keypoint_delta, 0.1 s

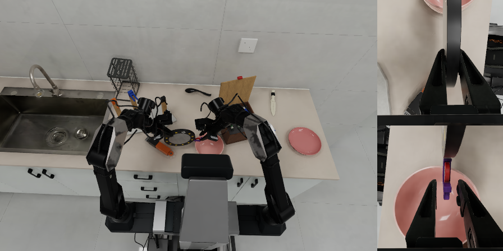R 80 903 503, -57 82 -5, -11 -1 99, 21. L -73 852 487, 70 71 7, 10 0 -99, 11. Camera 1051, 1 85 53, 100 -2 0

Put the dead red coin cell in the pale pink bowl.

R494493499501500495499500504 L500500500499500511501500489
